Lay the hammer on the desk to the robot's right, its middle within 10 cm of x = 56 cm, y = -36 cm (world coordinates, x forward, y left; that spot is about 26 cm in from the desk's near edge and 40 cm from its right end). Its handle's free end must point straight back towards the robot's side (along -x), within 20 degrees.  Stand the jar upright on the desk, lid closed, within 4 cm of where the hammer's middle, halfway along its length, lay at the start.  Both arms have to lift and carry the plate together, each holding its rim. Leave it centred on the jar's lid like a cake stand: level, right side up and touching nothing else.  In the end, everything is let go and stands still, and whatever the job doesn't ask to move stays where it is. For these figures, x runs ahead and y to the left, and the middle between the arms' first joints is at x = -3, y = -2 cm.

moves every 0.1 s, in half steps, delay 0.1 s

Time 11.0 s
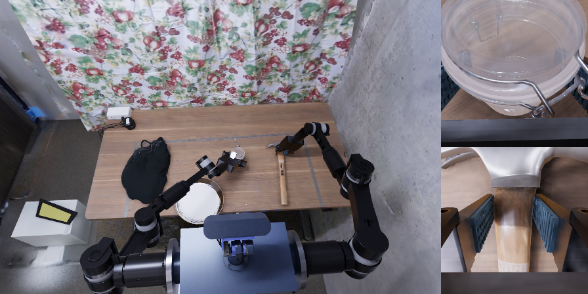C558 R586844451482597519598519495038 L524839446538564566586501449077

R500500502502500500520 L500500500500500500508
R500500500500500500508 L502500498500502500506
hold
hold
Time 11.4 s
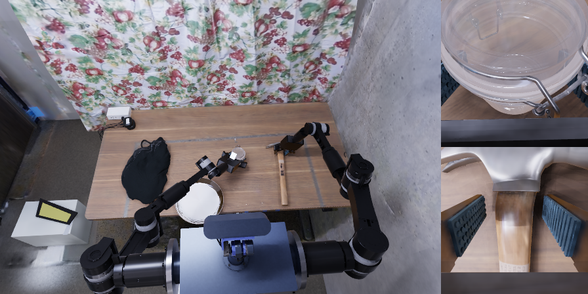C558 R586844452483596520598519495056 L525839445539564566586500449082

hold
hold
R504474494 L493488488
R509448489 L486476475
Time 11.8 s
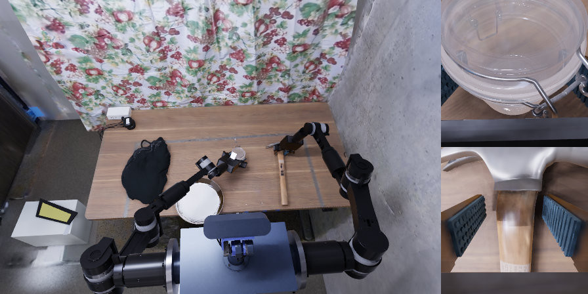C558 R584842451482596519598519496056 L525839443540564565586499449082

R517430485 L476470470
R519424479 L474466466
R517428477 L475460458
R517434477 L473458452
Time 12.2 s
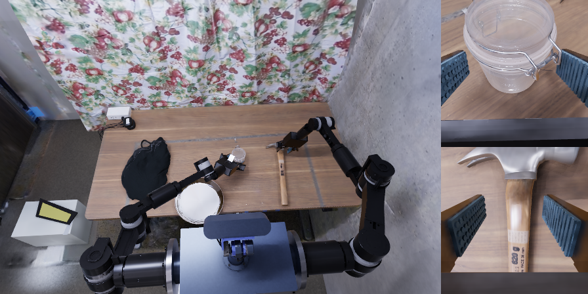C558 R587827446482596519598519496056 L521831436540564565586499449082

R511464489 L477464458
R506492498 L480470467
R500498500 L489484483
L496496498
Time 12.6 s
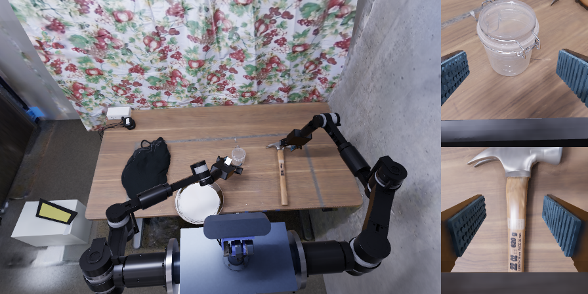C558 R589821445482596520598519496056 L517825429540564565586500448082

hold
hold
hold
R490504495506490496465 L484502495491490491460
R481506491510482493465 L469502488479480483460
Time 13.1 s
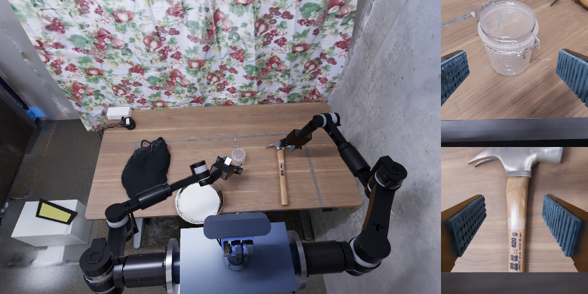C558 R588821445483596521598518499046 L516825428539565565587496451074

R467506482517474491476 L451500479467468476460
R457506477523466489500 L440498470458458467468
R448508469527458486507 L436498464452452465488
R440510462531454486500 L434498458448450465500
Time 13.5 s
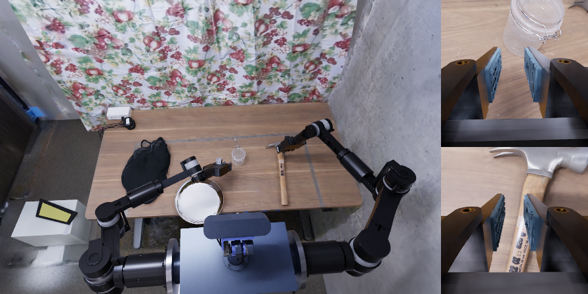C558 R580822441484594531597510522019 L506825423538573557593469479022

R438510458533454488500 L435496454448450465500
R439510456535454488500 L433498454448448465500
R439508456537452488500 L433500454450446467500
R441510454537454488500 L435500454450446469500
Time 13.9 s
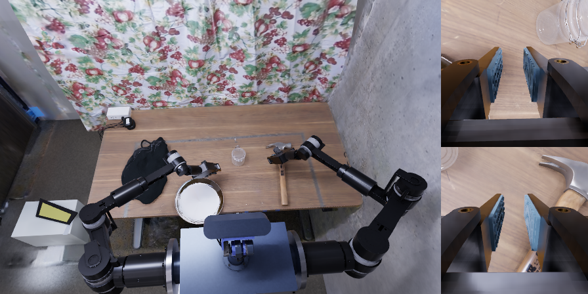C558 R564824431477584550580488558020 L490825411540583538575446539021

R445508452537454490500 L433500456448446471500
R441506450539452492500 L431500456448444471500
R447502451537454492500 L430498458450444471500
R445498447537454490500 L426498459448444469500
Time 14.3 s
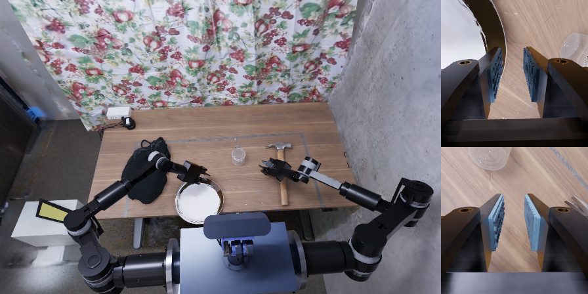C558 R553825422464571561558466574020 L478824403545586525542455579021

R449496447537454492500 L426500461450444469500
R449496443537452492500 L428498459450442469500
R450496439535452490500 L428498459450444469500
R450496437535450488500 L430496460450444469500
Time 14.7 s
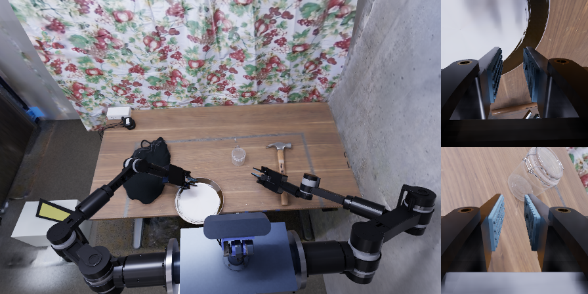C558 R540824408444555562523439575020 L461824393559579513490491599021

R452498437533452490500 L434498460450444469500
R450498437533450490500 L436498460450444467500
R450502435533450488500 L440502458448444467500
R450504433531452488500 L443504456448444469500
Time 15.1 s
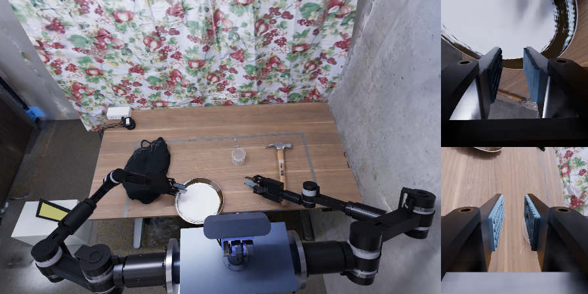C558 R530823396428546552495422563020 L449823385571569512456530585021

R450508433531450488500 L447510455448446471500
R450510433531448488500 L449514455446448471500
R454516435529450486500 L451516455444448470500
R456522435529450484500 L453520455444448470500
